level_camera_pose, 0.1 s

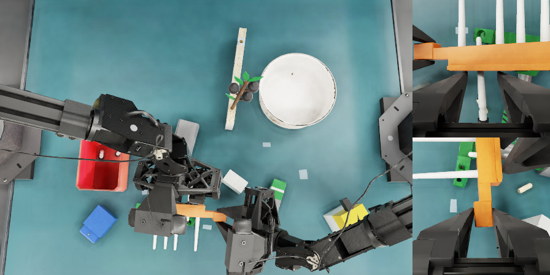R 29 724 -10, -70 66 27, 14 -24 96, 18. L -37 714 29, 14 92 -36, -97 20 13, 30. Camera 791, 0 98 20, 100 0 0
R507681247430566527514476596018 L491678257514592464403520513030

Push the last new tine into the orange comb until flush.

R507681247430566527514476596004 L492676262516593468403520512030
